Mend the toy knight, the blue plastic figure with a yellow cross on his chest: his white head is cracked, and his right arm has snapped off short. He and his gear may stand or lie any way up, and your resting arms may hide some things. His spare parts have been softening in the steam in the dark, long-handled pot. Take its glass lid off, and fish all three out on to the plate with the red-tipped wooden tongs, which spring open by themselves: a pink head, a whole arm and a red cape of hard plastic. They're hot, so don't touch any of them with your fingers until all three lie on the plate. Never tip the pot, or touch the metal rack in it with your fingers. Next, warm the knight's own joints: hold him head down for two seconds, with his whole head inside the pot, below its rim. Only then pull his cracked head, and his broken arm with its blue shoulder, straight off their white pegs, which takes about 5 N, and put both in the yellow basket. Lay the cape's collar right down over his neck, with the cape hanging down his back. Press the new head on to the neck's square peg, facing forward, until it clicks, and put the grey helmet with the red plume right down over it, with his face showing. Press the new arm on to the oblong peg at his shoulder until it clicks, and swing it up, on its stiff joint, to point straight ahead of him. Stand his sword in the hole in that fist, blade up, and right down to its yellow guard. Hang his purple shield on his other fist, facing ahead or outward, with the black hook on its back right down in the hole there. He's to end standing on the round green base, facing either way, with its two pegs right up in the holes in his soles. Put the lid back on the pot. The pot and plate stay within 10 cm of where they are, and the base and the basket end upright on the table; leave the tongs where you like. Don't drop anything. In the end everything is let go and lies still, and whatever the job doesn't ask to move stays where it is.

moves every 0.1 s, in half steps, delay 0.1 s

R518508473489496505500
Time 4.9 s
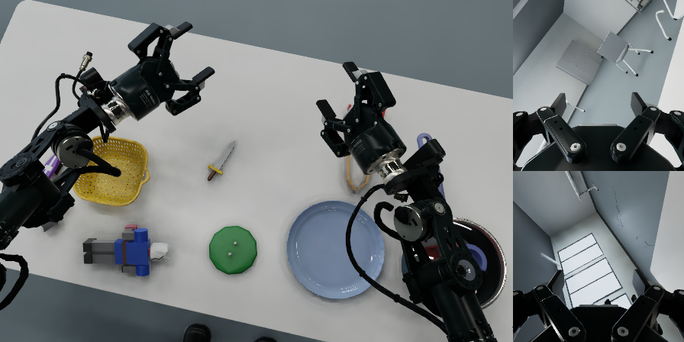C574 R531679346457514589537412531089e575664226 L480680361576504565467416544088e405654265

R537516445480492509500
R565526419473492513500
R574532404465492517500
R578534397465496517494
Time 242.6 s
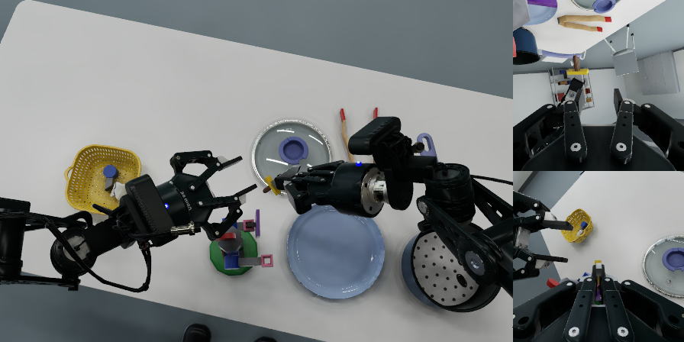C574 R509686301429567524437456436005e584615238 L496677306579535549548514413045e395616271

R485522413535434462495e498474494 L443420575475472443500
R482520416533432467495 L455426582475472443500e456542468
R483524420526430466495 L467444564480478456500e466544474
R482524422522426465495 L469464546483484467500
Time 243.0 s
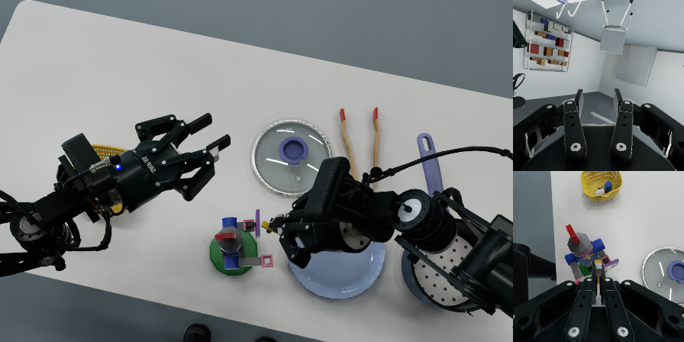C574 R507691284442580512468491406005e583609238 L486661319580514559560476424045e385619264

R485532444514442474495 L483484521492492484500
R488542464506460482495 L490494511
R495530483501480489495 L497500503e492516492
R498510492499494496495 Le492514492
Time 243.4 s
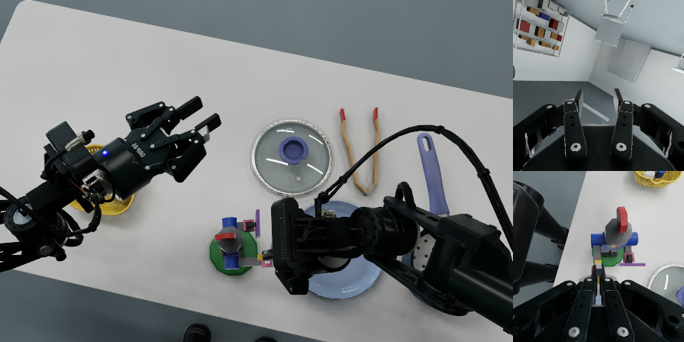C574 R504697274453589500503502400005e576605242 L484657323578508562561466428045e383623262

L494504502
L494502502
hold
hold
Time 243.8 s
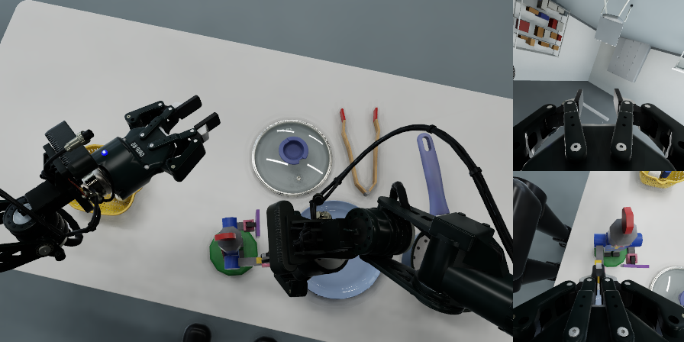C574 R504698273454589499505501400005e575606243 L483658323578509562561466429045e382624261

hold
hold
hold
R499502502500502500495
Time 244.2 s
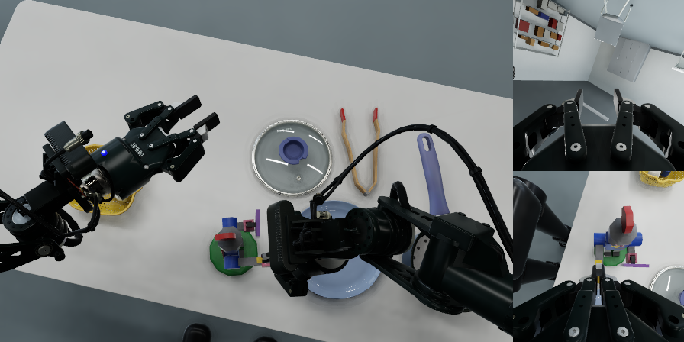C574 R504698273454589499505501400005e575606243 L483658323578509562561466429045e382624261

R499502504502504499495
R499510502
R499516496
R499520496
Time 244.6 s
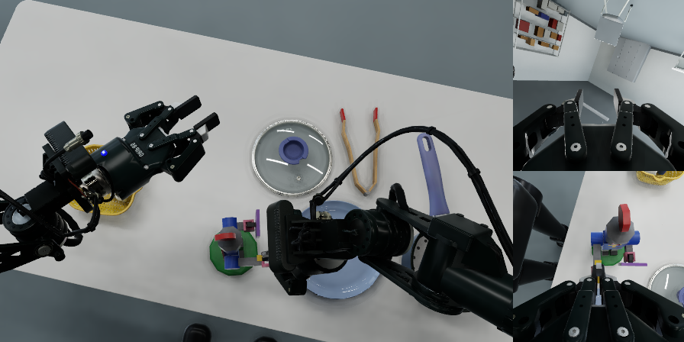C574 R504699274455589501503502400005e575606243 L483658323578509562561466429045e382624261

R499520498e489500507
R500518500e487496507
R500510500
R498510501
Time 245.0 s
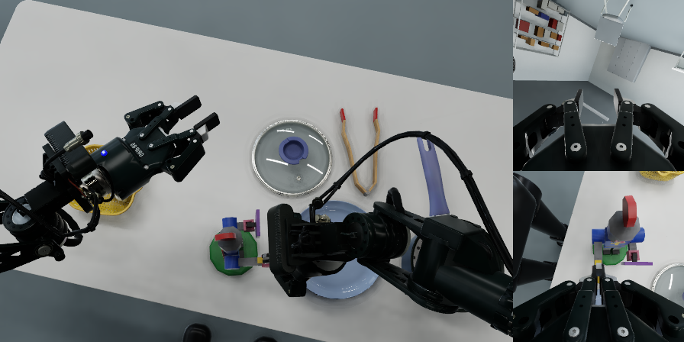C574 R505703273455589501503502400005e574607244 L483658323578509562561466429045e382624261

R498512501
R500516500
R500510500
R499506498
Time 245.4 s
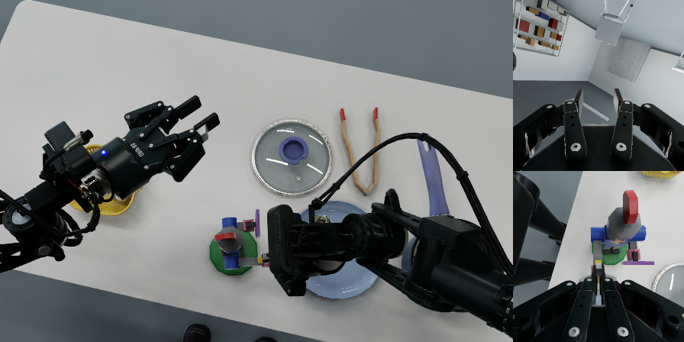C574 R505705274455589501503502400005e573608245 L483658323578509562561466428045e382624261

Re494494502
Re494494502
hold
hold
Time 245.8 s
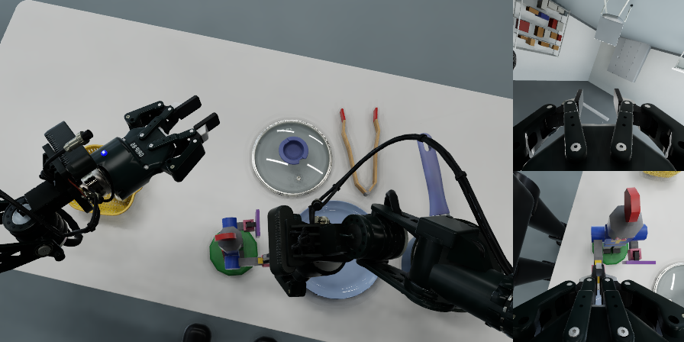C574 R505705273455589501503502400005e573607245 L483658323578509562561466428045e382624261

hold
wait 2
R500500500500500500514
R498498501500500500512
R498498501500500500509
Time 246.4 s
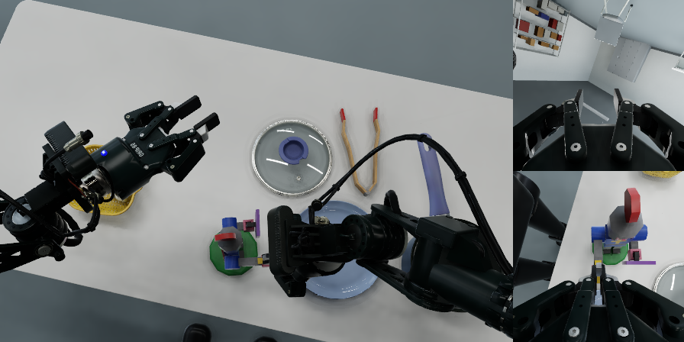C574 R505705273455589501503502400011e573607245 L483658323578509562561466428045e382624261

hold
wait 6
R515474500
R529448499
R546436527506518507510
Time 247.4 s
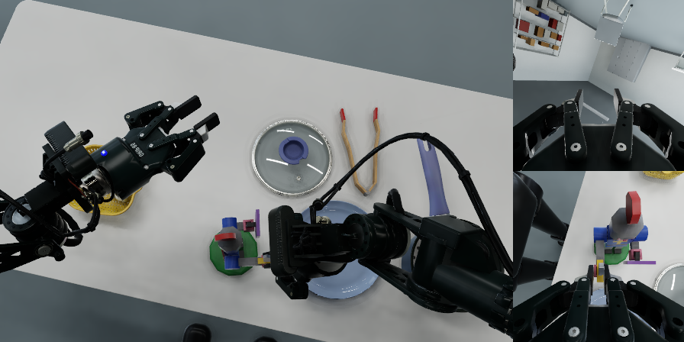C574 R506702273455589500504501400016e574606243 L483658323578509562561466428045e382624261

R554440550510534514510
R555484576517558525527
R549524593521574532522
R541568586517580533533
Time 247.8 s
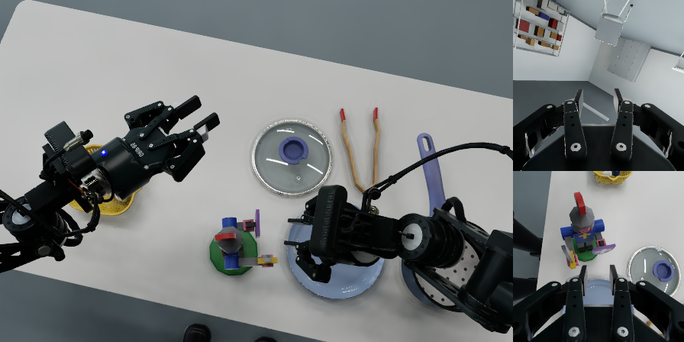C574 R515695286447581524473510404038e584605235 L483658323578509562561466428045e382624261

R531586587517580535523
R518602582514572531524
R507610583514566529513
R496606588513558526507
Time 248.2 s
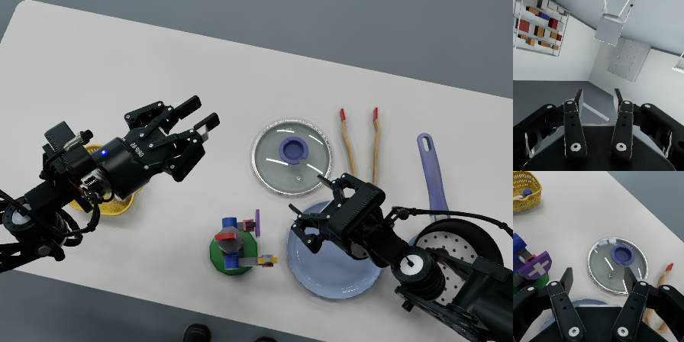C574 R521710307455563563424510435072e586626236 L483658323578509562561466428045e382624261

R494602588510552524500
R491576575507538519500
R491560554506528513500
R493528529504514507500
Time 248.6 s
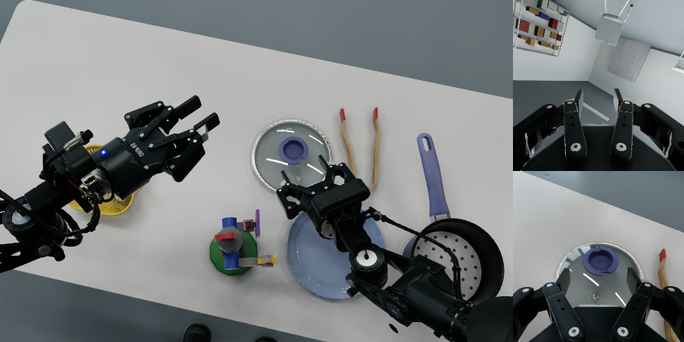C574 R522726324470551581407502464076e574648240 L483658323578509562561466428045e382624261

R493512504
hold
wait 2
R497510519
R493520537
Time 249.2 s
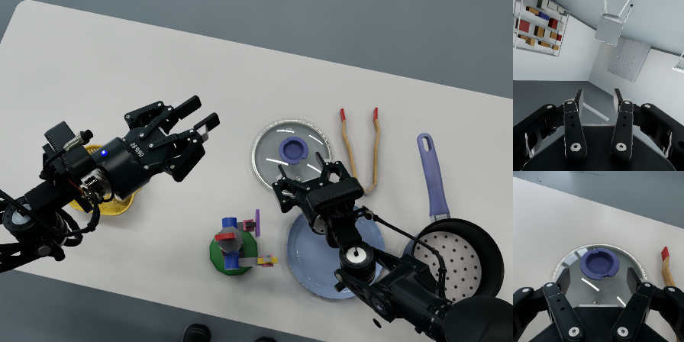C574 R521729327472550582405500468076e569653240 L483658323578509562561466428045e382624261

R490520532
R489516521500502500500
R492512517
R493512512
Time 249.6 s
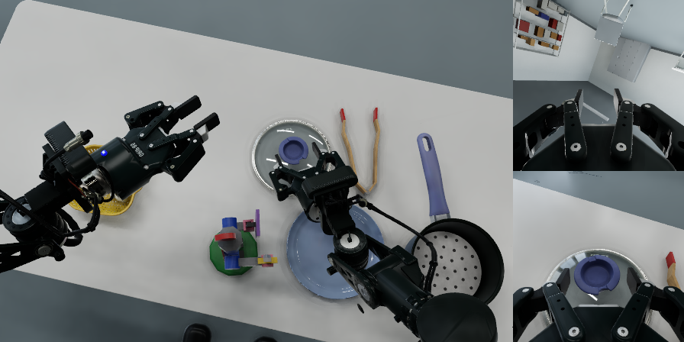C574 R519732333473550583405500469076e563656241 L483658323578509562561466428045e382624261

R497508505
hold
hold
hold
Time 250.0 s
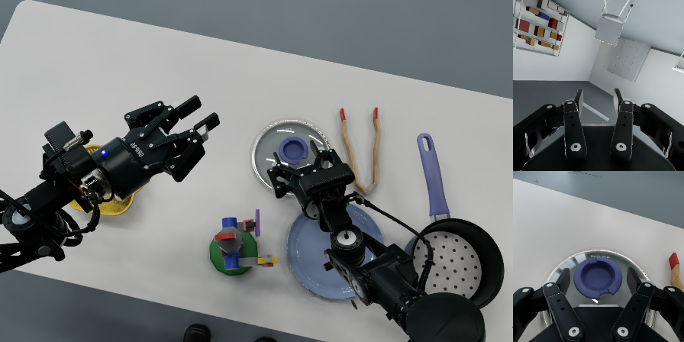C574 R519733334473550583405500469076e560658241 L483658323578509562561466428045e382624261

R500500500498500501460
R500500500498500501460
R501498502500500500460
R501498502500500500460
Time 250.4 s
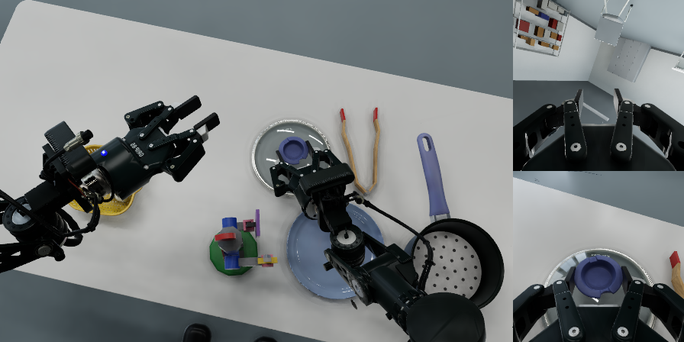C574 R518734334473550582405500469061e560658241 L483658323578509562561466428045e382624261

R501498502500500500460
R501498502500500500460
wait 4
R504472499
R505442497
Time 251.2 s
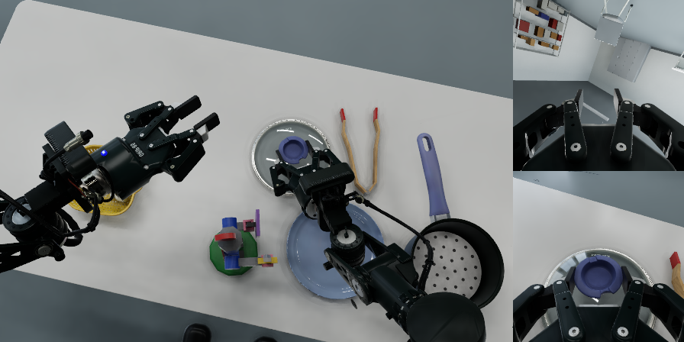C574 R518733334473551582405499469061e562656241 L483658323578509562561466428045e382624261

R535420476510504514490
R563414450518506528490
R591426428516508529490
R597432421515508525490
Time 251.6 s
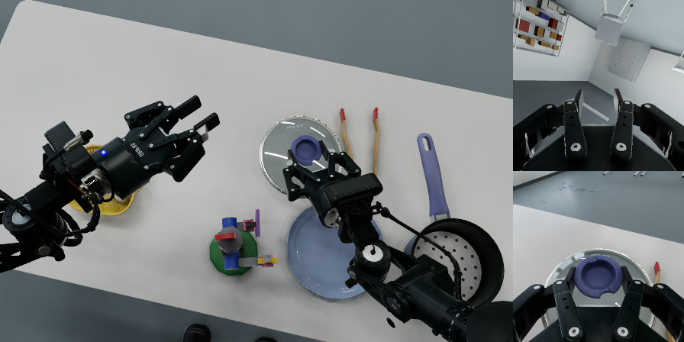C574 R525717327469540586405490471061e577649236 L483658323578509562561466428045e382624261

R596440417513506517490
R597448414509504512490e582474396
R600460409504502501490e572468390
R607472405500502494490
